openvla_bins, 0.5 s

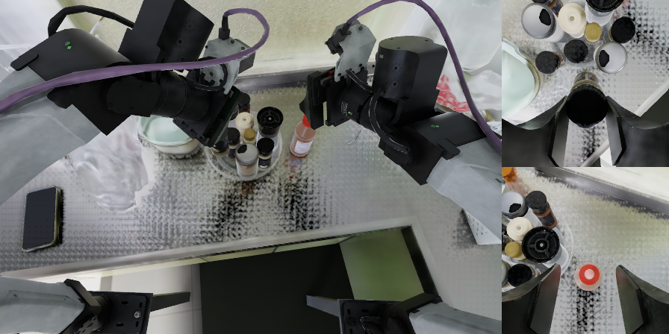R 133 -138 509, -42 -53 74, 88 -43 19, 61. L -66 -75 468, 39 -7 92, 74 62 -27, 38. Camera 618, 0 -42 -91

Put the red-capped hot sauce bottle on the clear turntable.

128 129 128 128 129 128 178 128 128 128 128 127 128 69
